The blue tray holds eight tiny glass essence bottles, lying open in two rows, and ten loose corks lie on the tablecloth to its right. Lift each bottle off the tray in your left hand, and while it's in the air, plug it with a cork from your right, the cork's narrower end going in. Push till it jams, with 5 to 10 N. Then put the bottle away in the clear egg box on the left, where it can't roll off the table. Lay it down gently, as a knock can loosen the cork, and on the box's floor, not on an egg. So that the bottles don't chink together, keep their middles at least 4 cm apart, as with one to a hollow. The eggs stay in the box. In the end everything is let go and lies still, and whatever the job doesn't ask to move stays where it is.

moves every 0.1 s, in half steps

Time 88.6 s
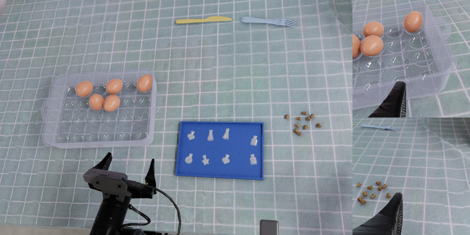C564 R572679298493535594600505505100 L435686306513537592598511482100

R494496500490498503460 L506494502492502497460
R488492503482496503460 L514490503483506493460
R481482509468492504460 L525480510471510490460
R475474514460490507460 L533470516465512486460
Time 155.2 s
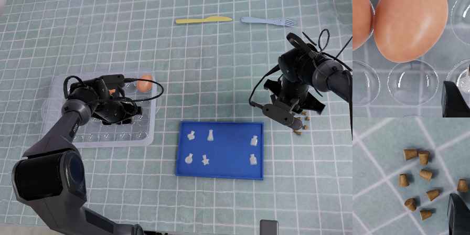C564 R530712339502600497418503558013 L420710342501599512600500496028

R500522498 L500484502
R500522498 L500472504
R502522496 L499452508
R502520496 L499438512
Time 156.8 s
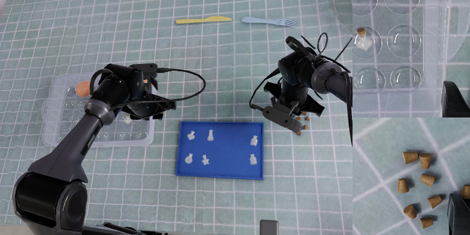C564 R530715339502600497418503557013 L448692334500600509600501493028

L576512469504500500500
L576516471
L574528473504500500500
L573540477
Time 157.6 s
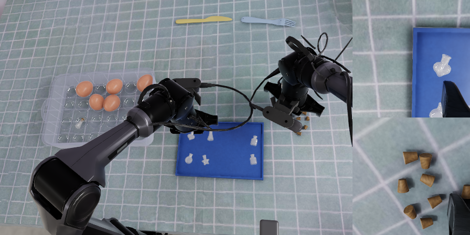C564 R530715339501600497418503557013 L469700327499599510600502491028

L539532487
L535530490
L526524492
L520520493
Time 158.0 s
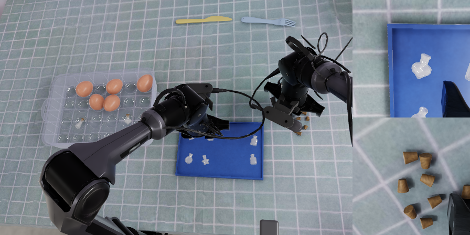C564 R530715339501600497418503557013 L475704325499599510600502491028

L518518495502500498500
L516516495
L516516495
L514516493
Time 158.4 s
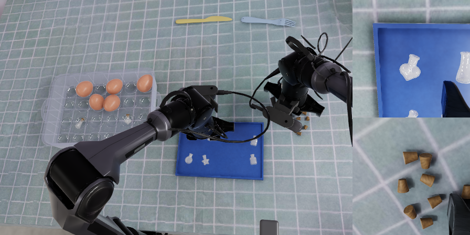C564 R530715339501600497418503557013 L478705325499599511600502491028

L514516493
L512514495
L506512498
L502508498
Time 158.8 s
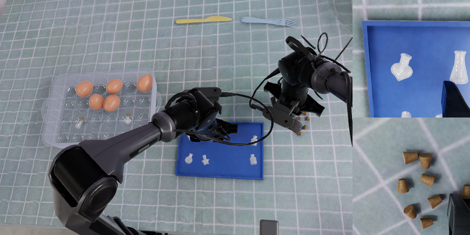C564 R530715339501600497418503557013 L479707324499599511600502491028

L500506500
L500506498
L500506498
L500506498
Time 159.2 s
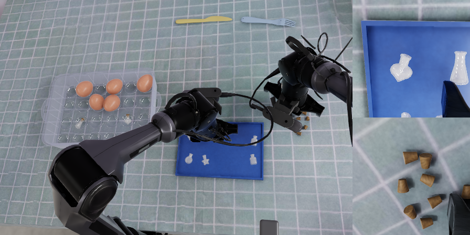C564 R530715339501600497418503557013 L479707324499599511600502491028

hold
hold
hold
hold
R500500500500498500495 L498504504
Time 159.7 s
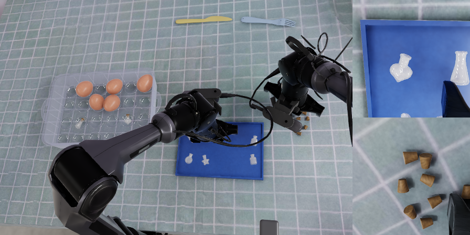C564 R530715339501600497418503557012 L479707324500599511600501491028

R500500498500498500495 L496510506502502500500
R500500498500498500495 L496518506
R502500498500500500495 L496524504
R502488498500500500495 L496524504
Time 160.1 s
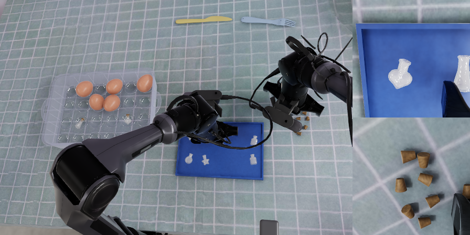C564 R530715339501600498418502557006 L479710324500599512599501490028

R502476498500500498495 L496522504
R502460498500500498495 L496518504
R502444498500500500495 L496514504
R496440504516498503507 L496508502
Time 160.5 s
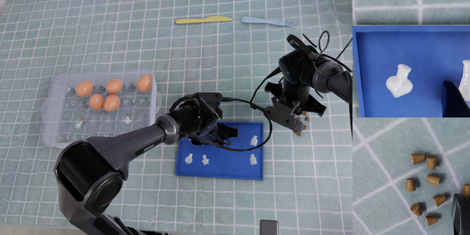C564 R531712337502600496418504557006 L479713324500599512599501490028

R493446511530496506500 L496504502
R491454511541494509500 L496502502
R489458511547492511500 L496502502
R485456511551490514500 L496502502500498500495
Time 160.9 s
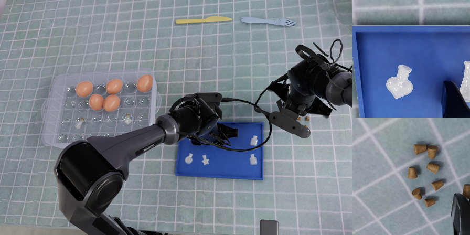C564 R532706337498599514416491554007 L479713324500599512599501490027

R483454511551490516500 L496500502500498500495
R481452513552490520500 L498500502500500500494
R481450511550488523500 L498500500500500500494
R481448511548488527500 L498490500500500500494
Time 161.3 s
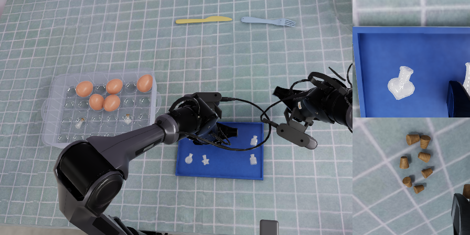C564 R532702337488592537415471545007 L479713325500599513600501491018

R479448512546488529500 L498480500500500500494
R479446510544488533500 L498464500500500500494
R479444510545488535500 L500450502500500500494
R485452513532492524500 L502454504500500498495
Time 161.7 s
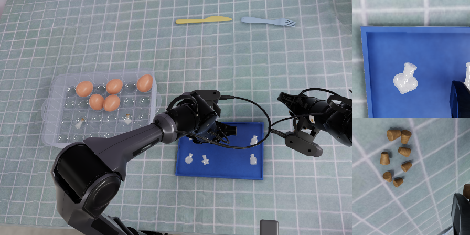C564 R530698336473580554418451531007 L478710325499599513600502491015

R487462513521496515500 L504468502500500498495
R489470513511498509500 L506480500500500498507
R491476511509500507500 L506484500
R493476509506500506500 L506484500
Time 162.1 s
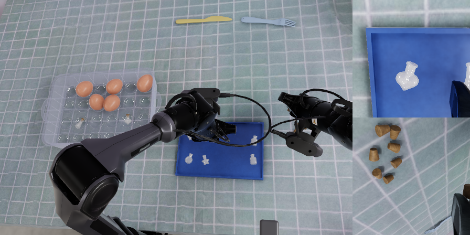C564 R529696337470576557420447528007 L478709325499599513600503491015

R493478509506500506500 L506484500
R494482506504500504500 L506486500
R494486506 L504490498
R496490504 L504496498
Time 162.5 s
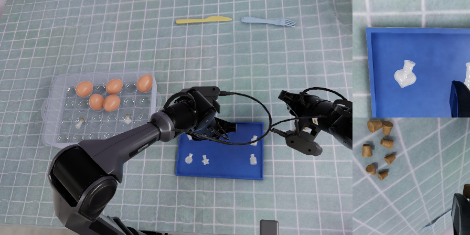C564 R529694337469575558421446528007 L479707325500599513600502491015

R496494504
R496494504
R496496504
hold
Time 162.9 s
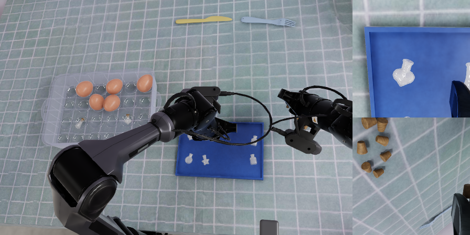C564 R528694338468574559421445527007 L479707325500599513600501491015

hold
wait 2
R481498493504494506500 L502496496506506496500
R463496491509488511500 L501490490511512491500
R439492484513480519500 L501484480519520485500
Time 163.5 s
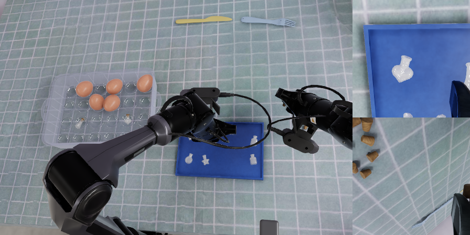C564 R525692339464570561423440522007 L479705324503599515599499488015

R422494475514476523500 L504482476525526480500
R442502476507482518500 L503490486519520485500
R442504476505480520500 L505488488523522484500
R434504475506478524500 L505484484527526482500
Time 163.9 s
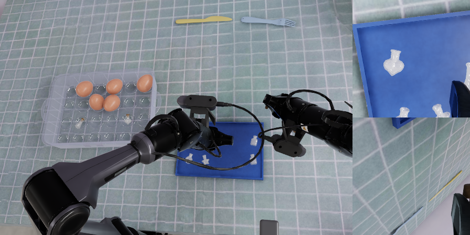C564 R514689336449561561429430509007 L480702320515596525597491476015

R448506476503482518500 L503490488521520487500
R442504474502480522500 L503488486523522484500
R434502473500478526500 L505484482527524482500
R426500469500474530500 L506480477531528480500
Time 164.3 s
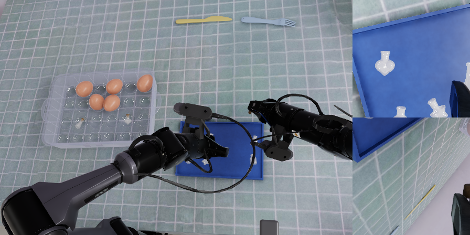C564 R504689334435551556438421500007 L480699316528590534592485463015

R428498471500474528500 L509480481529526480500
R440494478500480524500 L507482485523522484500
R451494483499484520500 L510484493519518487500
R457494485499486518500 L510486497517514489500
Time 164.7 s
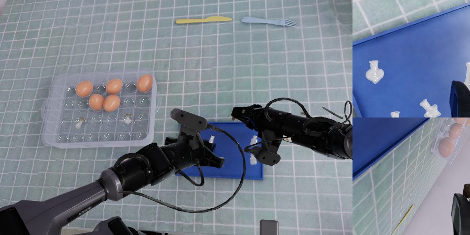C564 R495688331423542548449414494007 L481696314540582541586483452015

R465496488497488516500 L510488499515512491500
R469496488497488514500 L508490499511510491500
R475498490499490510500 L506492500510508493500
R479500491499492508500 L506494506508506495500
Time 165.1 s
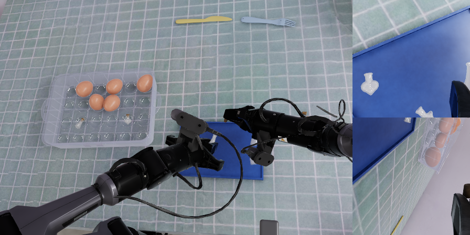C564 R491687329418537543455411491007 L482694314545578543582483446015

R479500491499494508500 L507496510
R479498491499494510500 L507498514
R479498491499492510500 L507496516
R486500495498494506500 L507496514
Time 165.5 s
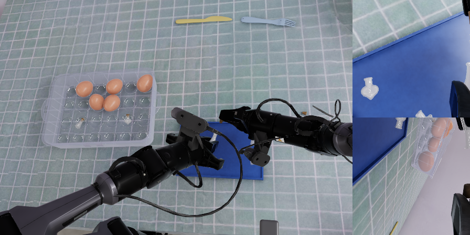C564 R488687329415533541460409491007 L482693315545578544582483445015

R492502495 L507498510
R496502496 L507502508
R498504496 L505502508
R498504498 L504502506
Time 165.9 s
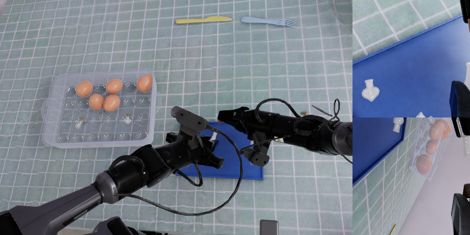C564 R487686328414533540460409490007 L483693316546578544582483445015

R498504498 L504502506
R498502498 L504502506
L504500504
hold
